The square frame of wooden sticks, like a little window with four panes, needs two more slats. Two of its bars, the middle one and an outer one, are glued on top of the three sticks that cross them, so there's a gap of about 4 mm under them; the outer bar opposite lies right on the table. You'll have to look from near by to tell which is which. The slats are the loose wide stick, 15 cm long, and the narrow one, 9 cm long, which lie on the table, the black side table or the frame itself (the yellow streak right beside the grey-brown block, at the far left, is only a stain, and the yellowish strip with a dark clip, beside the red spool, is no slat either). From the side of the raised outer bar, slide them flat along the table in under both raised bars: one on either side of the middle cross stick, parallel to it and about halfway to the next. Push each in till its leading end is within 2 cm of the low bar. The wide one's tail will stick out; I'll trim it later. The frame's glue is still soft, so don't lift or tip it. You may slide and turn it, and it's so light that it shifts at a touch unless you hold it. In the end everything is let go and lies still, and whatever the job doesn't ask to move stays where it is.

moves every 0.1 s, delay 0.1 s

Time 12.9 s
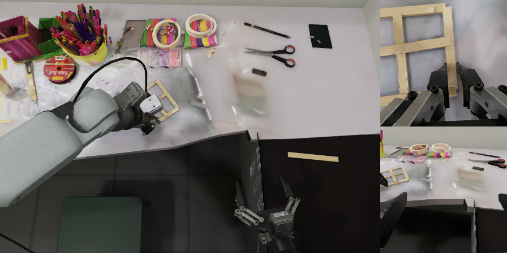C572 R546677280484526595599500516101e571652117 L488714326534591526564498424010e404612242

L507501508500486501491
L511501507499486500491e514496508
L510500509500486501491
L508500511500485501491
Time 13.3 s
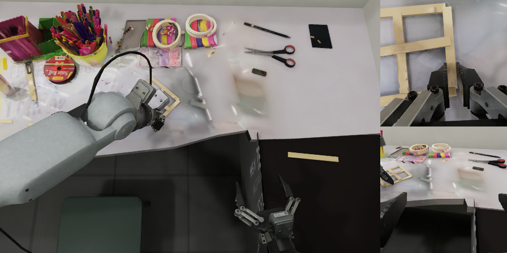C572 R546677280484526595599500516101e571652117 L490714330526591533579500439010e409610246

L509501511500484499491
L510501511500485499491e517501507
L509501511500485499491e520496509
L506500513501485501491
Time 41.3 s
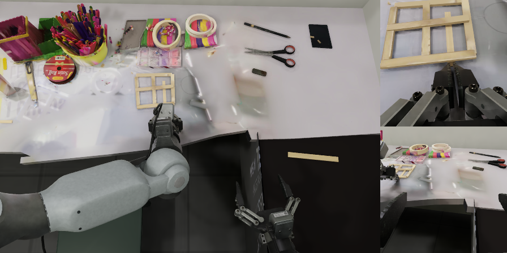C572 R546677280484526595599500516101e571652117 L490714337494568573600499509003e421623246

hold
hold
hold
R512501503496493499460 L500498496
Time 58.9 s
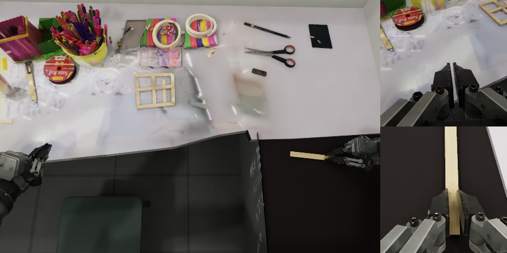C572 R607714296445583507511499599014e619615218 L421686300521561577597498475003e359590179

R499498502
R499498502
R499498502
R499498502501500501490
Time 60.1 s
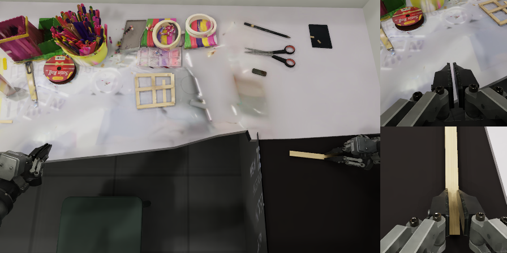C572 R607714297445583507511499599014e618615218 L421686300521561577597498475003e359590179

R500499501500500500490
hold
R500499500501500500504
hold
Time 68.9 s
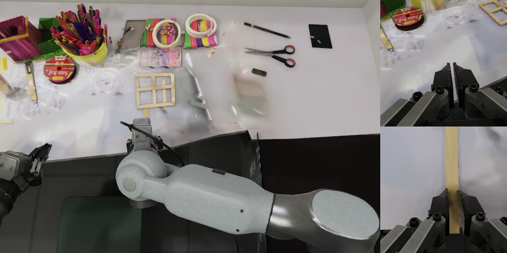C572 R477714313496586550599499510014e566627247 L421686300521561577597498475003e359590179

R501504498
R501503498
R501503498
R501503498
R501503498
R501503498
R501503498
R501503498
R501503498
R501503498
R501503498
R501503498
R501503498499500499514
R501503498499500499510
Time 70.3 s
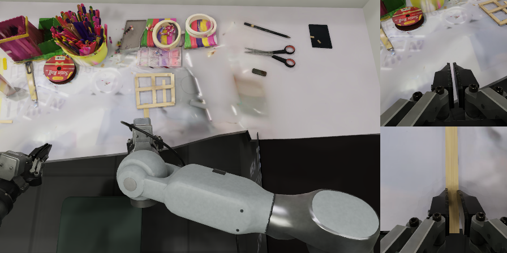C572 R477714313496587550599499510015e566627247 L421686300521561577597498475003e359590179

R501503499500500500508
R504503499
R504503499
R503503499
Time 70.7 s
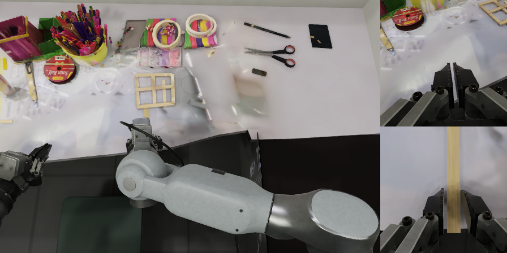C572 R476714313496587550599499510023e566627247 L421686300521561577597498475003e359590179

R502498499
R502493499
R501492498505500500500
R499491500512500501500
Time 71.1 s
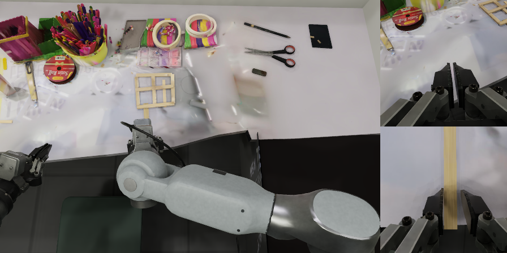C572 R478712314496585552600498510023e567628246 L421686300521561577597498475003e359590179

R497495495514499501500
R497498493513499501500
R497497494513499501500
R498496495513500501500
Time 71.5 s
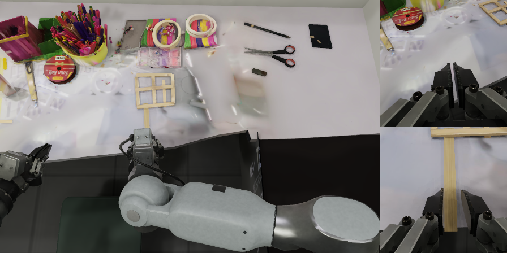C572 R477710313495572569600498509023e569630244 L421686300521561577597498475003e359590179

R498499495507500501500e502511493
R498500496e502507495
R499497501
R499496502
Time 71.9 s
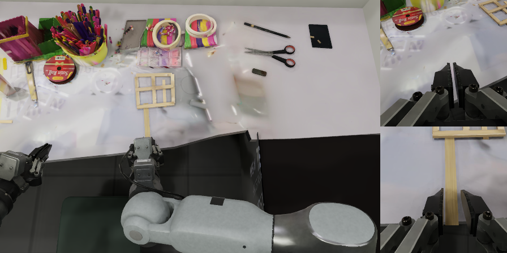C572 R477711311495569573600498509023e570633242 L421686300521561577597498475003e359590179

R499496502
R499496502
R499496502
R499496502
R498496502
R498497501
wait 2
R499498501
R499502500500500500484
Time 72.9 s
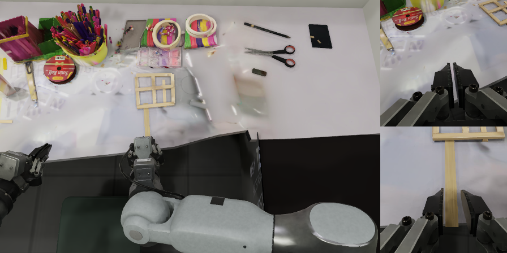C572 R477710312495568573600498509023e570633242 L421686300521561577597498475003e359590179

R499506500500500500484
R500509500500500500489
R501511499
R501511499
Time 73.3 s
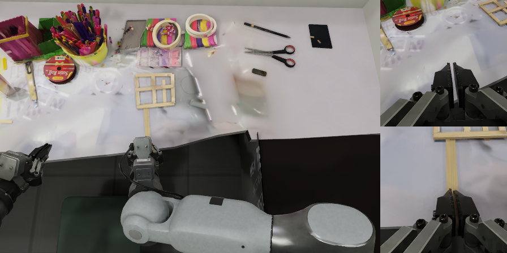C572 R477712312495568573600498509005e569634242 L421686300521561577597498475003e359590179

R500510499
R500507503
R501505505e500505496
R502505512e499505497
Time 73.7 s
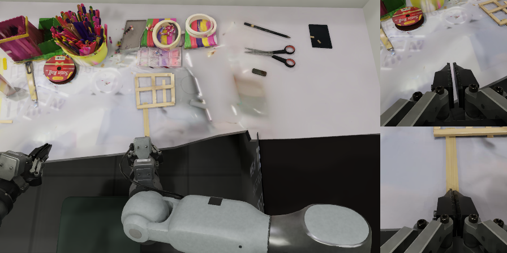C572 R476713314494567574600498510005e568635242 L421686300521561577597498475003e359590179

R502505518
R503505522
R503505523
R504505523
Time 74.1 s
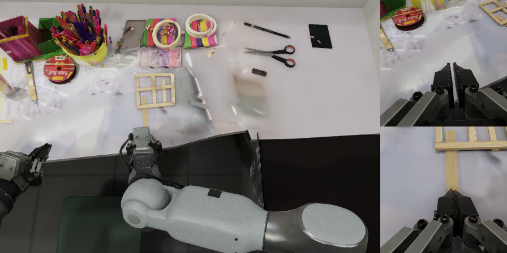C572 R475713322493567574599499510004e566635242 L421686300521561577597498475003e359590179

R504505522
R503505522e492503499
R503505521e492504499
R504506513
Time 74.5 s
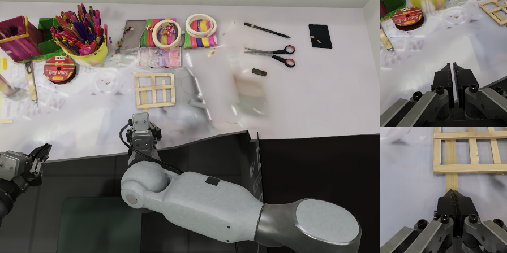C572 R474713331494568573600499510004e563635243 L421686300521561577597498475003e359590179

R503504507
R503501505
R503498504
R502496503
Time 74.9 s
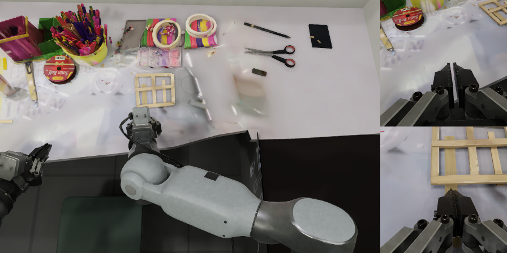C572 R474713333494568573600498510004e562634243 L421686300521561577597498475003e359590179

R502488500
R502481497
R499486498
R498495499
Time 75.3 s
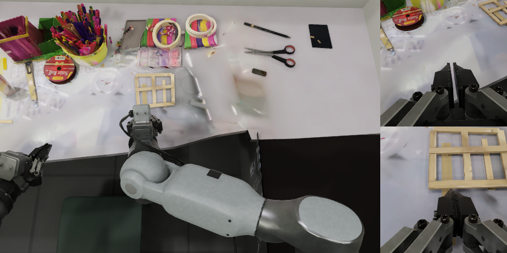C572 R475708333494568573600498509004e563633244 L421686300521561577597498475003e359590179

hold
hold
R501504493
R500508486
R499511481
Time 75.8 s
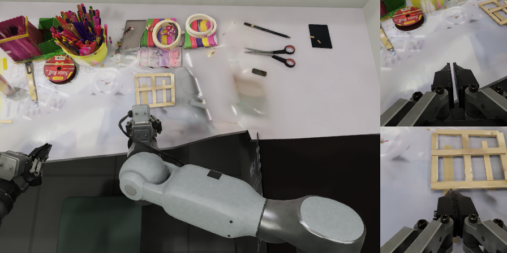C572 R475709331495568573600498509004e564633243 L421686300521561577597498475003e359590179

R499511480
R500510488
R500511495
R501510499
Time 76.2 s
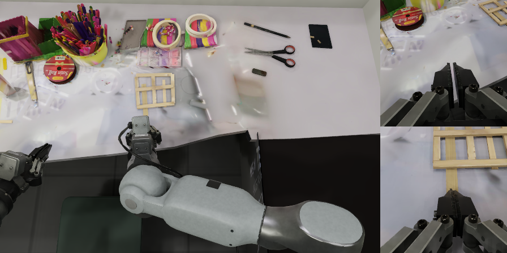C572 R475712326494568573600498509004e565636242 L421686300521561577597498475003e359590179

R500510499
R500507503e498507496
R502506505e499505496
R504505506
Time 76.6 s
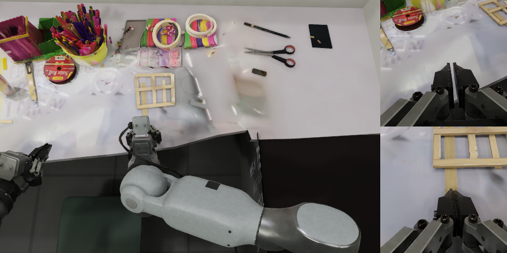C572 R474713327494567574600499510004e564637241 L421686300521561577597498475003e359590179

R505505507
R504503507
R504502506
R503499504
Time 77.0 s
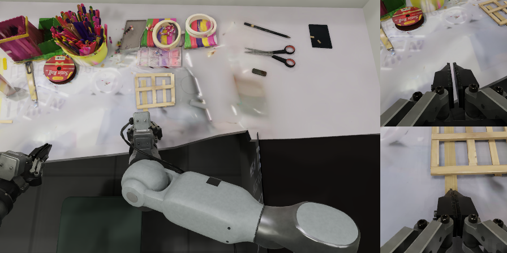C572 R475713330494568573600498510004e564636241 L421686300521561577597498475003e359590179

R502496504
R501488500
R501481498
R499486498
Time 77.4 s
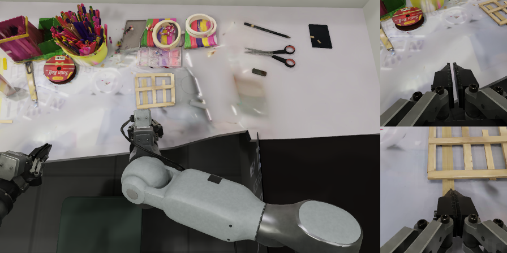C572 R476710330495568573600498509004e564635242 L421686300521561577597498475003e359590179

R499494499
hold
hold
hold
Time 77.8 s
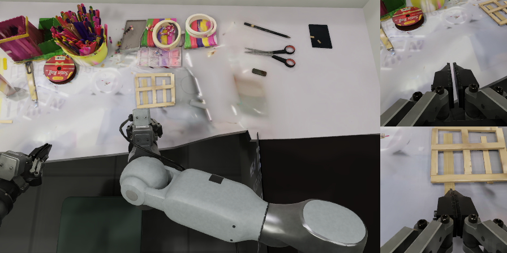C572 R475708330494568573600498509004e566634243 L421686300521561577597498475003e359590179

R501485494500500500526
R501469488500500500526
R497459485501499501518
R496459484501499501505
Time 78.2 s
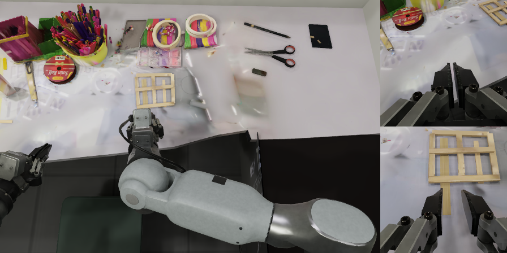C572 R477699326495568573600497509028e568633243 L421686300521561577597498475003e359590179

R497476490
R496490497e502503498
Re501505497
hold
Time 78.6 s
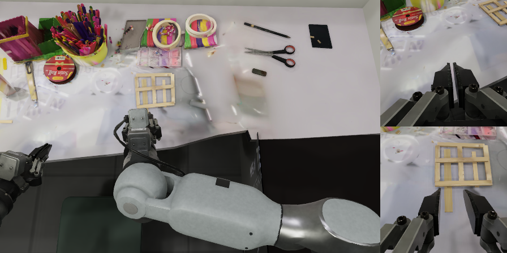C572 R476692324494568573600498509029e570631243 L421686300521561577597498475003e359590179

hold
hold
L500500500500500500527
L500500500500500500527
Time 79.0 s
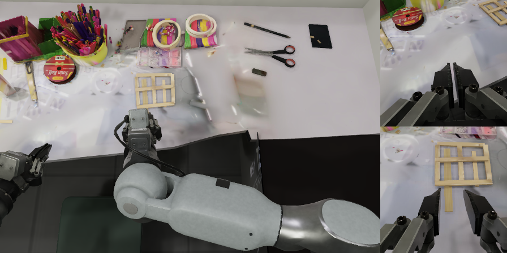C572 R476693323494568573600498509029e570632243 L421686300521561577597498475011e359590179

L500500500500500500518
L500500500500500500505
hold
hold
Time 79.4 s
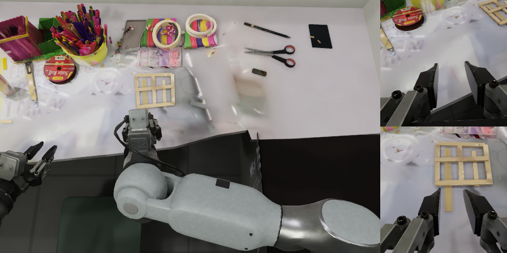C572 R476693323494568573600498509029e570632243 L421686300521561577597498475030e359590179

hold
hold
hold
hold
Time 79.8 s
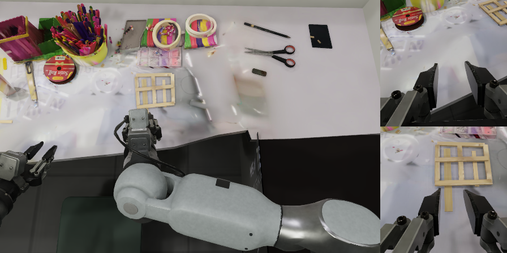C572 R476693323494568573600498509029e570632243 L421686300521561577597498475030e359590179

hold
hold
hold
hold
